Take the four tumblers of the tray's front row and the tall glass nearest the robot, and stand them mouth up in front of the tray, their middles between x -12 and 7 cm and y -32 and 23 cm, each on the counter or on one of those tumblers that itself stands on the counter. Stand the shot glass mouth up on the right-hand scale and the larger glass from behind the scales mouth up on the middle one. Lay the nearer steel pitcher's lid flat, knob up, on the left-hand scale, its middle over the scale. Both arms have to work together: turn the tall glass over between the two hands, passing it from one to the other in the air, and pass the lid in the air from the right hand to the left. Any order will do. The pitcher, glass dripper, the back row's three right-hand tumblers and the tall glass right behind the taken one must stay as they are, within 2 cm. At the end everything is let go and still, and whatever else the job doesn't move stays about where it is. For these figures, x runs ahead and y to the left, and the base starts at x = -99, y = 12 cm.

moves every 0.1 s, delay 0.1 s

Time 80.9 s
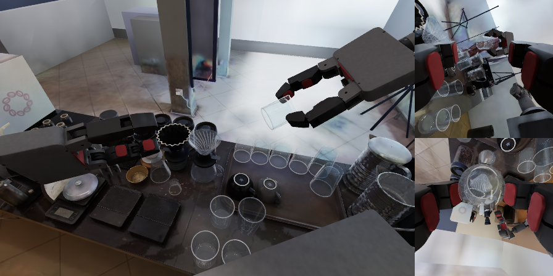C543 R556587377421561508502516401060e643508300 L462589351591502541516406469106e366618246 E482542

R438498514497512530490e526536507 L495501556481484487500
R438500514497512530490 L498500553484486489500
R439502515496512528490 L501500537491492494500
R439506513495510525490 L503499521497497498500
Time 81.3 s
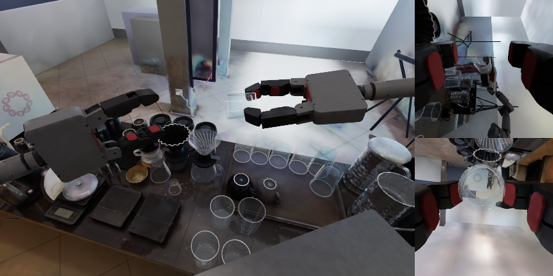C543 R528586382405521521480509402060e651523306 L460589374579500561501400498106e373621246 E482542

R441507516496507516490 L503499509
R438506513497504508490 L501500502
R439501512499502503490
R441502511
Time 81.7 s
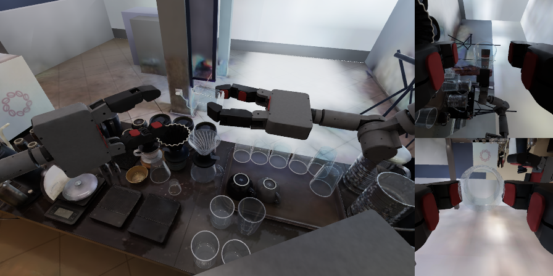C543 R502587388404501529471501404060e640532325 L461589377578500562501400500106e374620248 E482542

R458501507
R474500503
R489500501
R497500500
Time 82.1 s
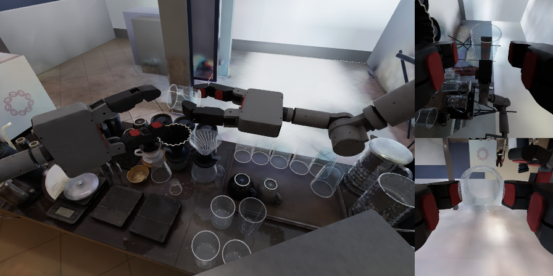C543 R486587390404501529471500404060e628533333 L461589378578500562501400500106e374620248 E482542

hold
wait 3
L502499505
L504498511
L514497520
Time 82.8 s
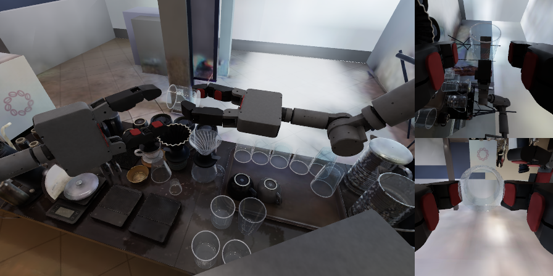C543 R485587390404501529471500404060e628533333 L462589379578500562500400500106e375620250 E482542

L523497526
L528498526
L529498524
L523499518
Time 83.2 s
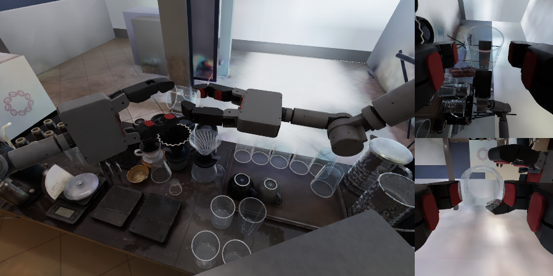C543 R485587390404501529471500404060e628533333 L471589389578500562500400500106e381616257 E482542

L517499512
L509499506500500500460
L502499502500500500460
L500500500500500500460e492497501
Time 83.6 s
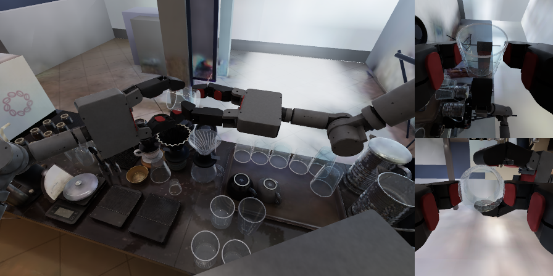C543 R485587390404501529471501404059e628533333 L478588393579500562500400500070e385613261 E482542

L500500500500500500460e490497500
L499500500500500500460
L500500500500500500460
R500500501500500500540 L500500500500500500460
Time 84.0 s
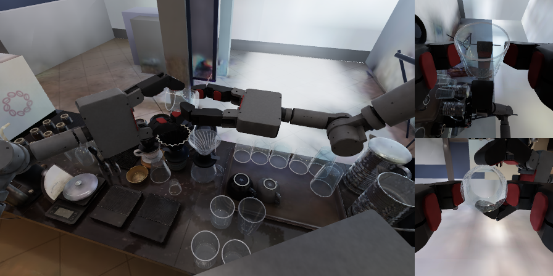C543 R485587389404501528472501404058e628533333 L478588393579500561501400500057e383612262 E482542

R501500500500500500540
R500500500500500500540
R499500500500500500516
R500500500500500500529
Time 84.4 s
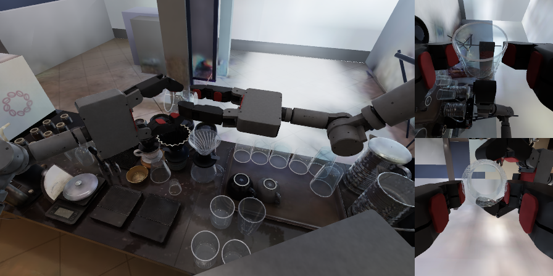C543 R485587390404501529471500404096e628533333 L477589394579501562501400500057e382612261 E482542

hold
R512501496 Le494497501
R524500492 Le493497500
R535499490 L499500500
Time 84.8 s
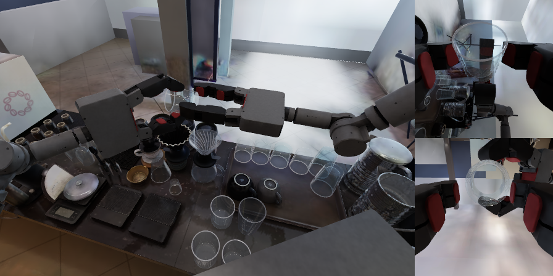C543 R489586390404501530470501404106e631533331 L478589393579501562501400500057e382612261 E482542

R541499488 L499501498
R527500493 L496500484501501501490
R511499497 L492500472
R504500498 L492502457506505504490
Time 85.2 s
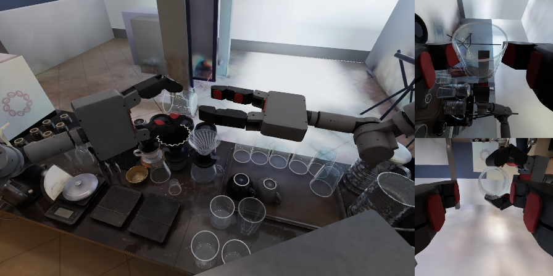C543 R502587387405501530470501405106e640533325 L477587389579500561501400499057e379614259 E482542

L491503444511509508490
L494502439517514512490
L496502438521518516490
L497500437522520516490
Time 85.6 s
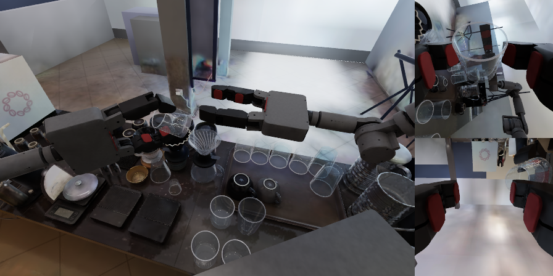C543 R502587386405501530470501405106e640532325 L473590366588502548515404477057e370616251 E482542

L498500437523520516490
L498515437523519517490
L497526437523519517490
L497542437523520517490e495497499
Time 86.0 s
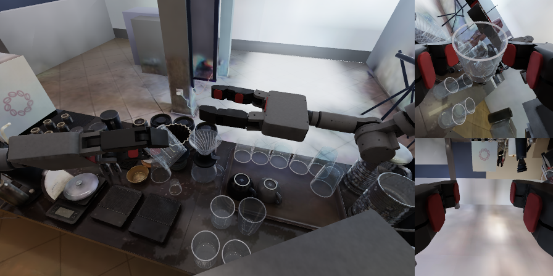C543 R502587386405501530470501405106e640532324 L472593339597513522524423440057e363609253 E482542

L497553438522520517490e498503495
L500556448522519516490
L503557457523519516490
L508557475523519517490
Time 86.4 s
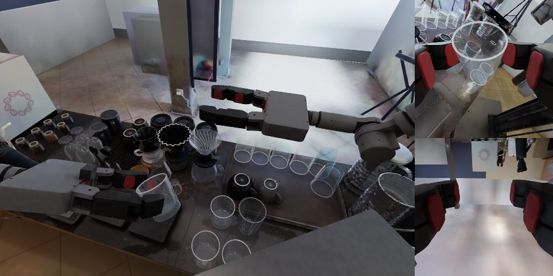C543 R502587386405501530470501405106e640532324 L470615316594533502518455412057e362609253 E482542

L512557488522519517490
L513557494522518516490
L513557495521518516490
L509549497515513511490
